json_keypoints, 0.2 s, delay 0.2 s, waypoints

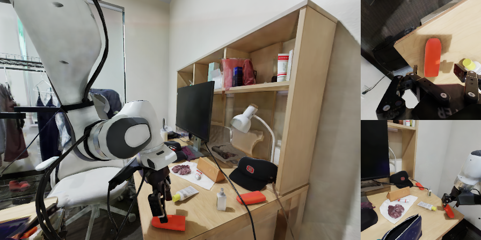R 465 -74 54, 21 -16 -97, 62 79 0, 78. Camera 292 -400 394, 54 83 -14, 84 -55 3
{"arm": {"points": [440.7, -55.0, 169.9, 435.2, -112.5, 53.7, 495.6, -35.0, 54.2]}}

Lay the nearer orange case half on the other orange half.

{"arm": {"points": [442.4, -55.6, 154.9, 437.1, -113.7, 39.2, 496.8, -35.6, 38.9]}}
